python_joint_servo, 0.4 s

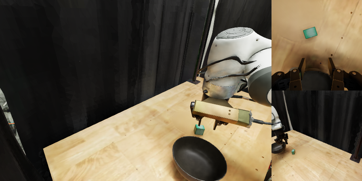R joints 49 7 -32 -147 -18 151 94, 435 99 110, 5 -21 -98, -88 -47 6, 49. Camera 262 568 481, 71 -52 -48, -58 -82 2
arm.servo_j([0.855, 0.123, -0.558, -2.561, -0.316, 2.628, 1.635])
arm.gripper.move(0.049)

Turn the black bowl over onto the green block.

arm.servo_j([0.788, 0.012, -0.539, -2.721, -0.154, 2.815, 1.068])
